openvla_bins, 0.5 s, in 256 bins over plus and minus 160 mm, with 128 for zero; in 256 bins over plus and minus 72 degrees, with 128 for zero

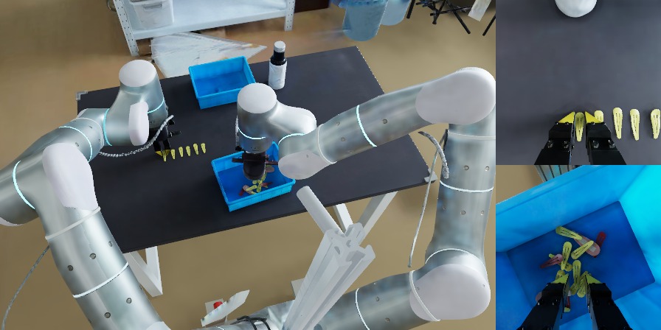R 23 27 1243, 0 53 85, -100 -7 5, 22. L -292 -47 1306, 0 54 84, 98 -17 11, 12. Camera 1091, 0 -53 -85

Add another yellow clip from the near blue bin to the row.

127 127 127 129 128 129 9 128 128 128 128 128 128 20
